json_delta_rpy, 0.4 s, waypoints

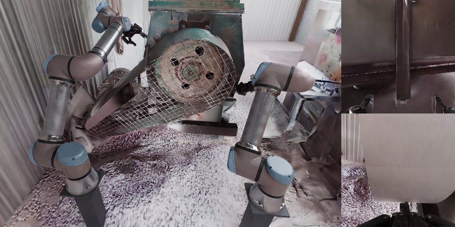R 733 -384 704, 9 90 -43, 97 2 24, 0. L 786 291 1027, 26 -67 -70, 16 74 -65, 87. Camera -596 -49 1368, 83 8 -55, 9 -100 1

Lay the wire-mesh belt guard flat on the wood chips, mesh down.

{"right": {"position": {"x": 3.7, "y": 4.7, "z": -0.7}, "rotation": {"roll": 0.1, "pitch": 0.1, "yaw": 0.0}}, "left": {"position": {"x": 12.4, "y": -6.4, "z": -8.8}, "rotation": {"roll": -0.1, "pitch": 0.1, "yaw": 0.0}, "grip": 1.00}}
